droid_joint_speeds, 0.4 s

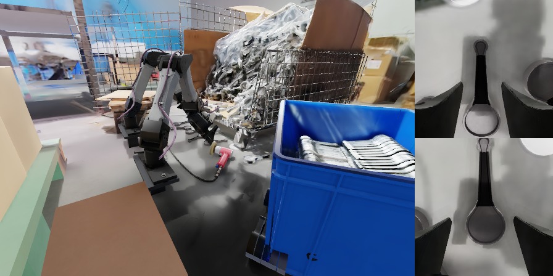R joints 42 127 67 -3 33 47, 370 24 25, 64 -14 -75, -22 -98 0, 87. L joints 2 118 49 14 10 13, 398 215 22, 57 -14 -81, -23 -97 1, 54. Camera -128 -780 438, 47 79 -39, 86 -51 0

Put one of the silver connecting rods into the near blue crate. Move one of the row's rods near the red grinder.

[0.00, 0.00, 0.00, 0.00, 0.00, 0.00, 0.00, 0.00, 0.00, 0.00, 0.01, 0.00, 0.00, 0.38]
